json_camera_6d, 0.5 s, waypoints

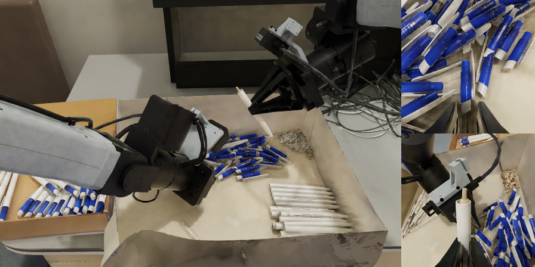R 91 -46 560, -85 50 14, -13 -47 87, 8. L 10 79 626, 49 18 85, 74 43 -52, 19. Camera 492, -3 -74 -67
{"right": {"position": [0.091, -0.046, 0.560], "rotation": [-0.508, -0.721, -0.471, -0.133, -0.474, 0.870], "gripper": 0.008}, "left": {"position": [0.010, 0.079, 0.626], "rotation": [0.461, -0.883, -0.082, 0.738, 0.434, -0.518], "gripper": 0.019}}

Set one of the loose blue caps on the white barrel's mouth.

{"right": {"position": [0.091, -0.046, 0.560], "rotation": [-0.509, -0.722, -0.469, -0.132, -0.472, 0.872], "gripper": 0.000}, "left": {"position": [0.009, 0.086, 0.632], "rotation": [0.461, -0.883, -0.086, 0.738, 0.435, -0.516], "gripper": 0.018}}
